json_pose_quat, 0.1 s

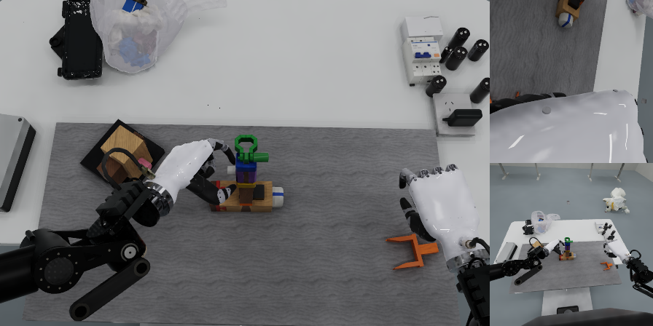R 404 -249 196, 40 50 -77, 82 18 54, 16, tips -55 117 183, -63 160 203, -63 120 151, -83 124 141, -103 129 132. L 439 31 176, 2 -86 -51, 100 2 1, 37, tips 36 110 188, 38 182 198, 43 127 147, 64 131 139, 85 135 132. Camera 150 3 977, 36 1 -93, 2 -100 0
{"right": {"position": [0.404, -0.249, 0.196], "rotation": [0.020, 0.546, 0.766, 0.338], "gripper": 0.016, "thumb": [-0.055, 0.117, 0.183], "index": [-0.063, 0.160, 0.203], "middle": [-0.063, 0.120, 0.151], "ring": [-0.083, 0.124, 0.141], "little": [-0.103, 0.129, 0.132]}, "left": {"position": [0.439, 0.031, 0.176], "rotation": [0.356, 0.610, 0.617, -0.347], "gripper": 0.037, "thumb": [0.036, 0.110, 0.188], "index": [0.038, 0.182, 0.198], "middle": [0.043, 0.127, 0.147], "ring": [0.064, 0.131, 0.139], "little": [0.085, 0.135, 0.132]}}

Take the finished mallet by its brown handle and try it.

{"right": {"gripper": 0.020, "thumb": [-0.055, 0.118, 0.183]}, "left": {"position": [0.437, 0.021, 0.161], "rotation": [0.355, 0.611, 0.616, -0.349], "gripper": 0.042}}
